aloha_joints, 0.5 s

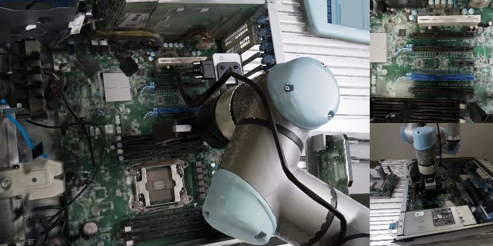R joints 60 -83 133 -138 -87 -214, 416 -71 32, -1 7 -100, 7 -99 -7, 86. Camera 320 195 745, 15 -34 -93, -6 -94 34
[1.047, -1.443, 2.315, -2.403, -1.516, -3.741, 0.99]

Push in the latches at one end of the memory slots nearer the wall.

[1.059, -1.497, 2.307, -2.340, -1.520, -3.729, 1.00]
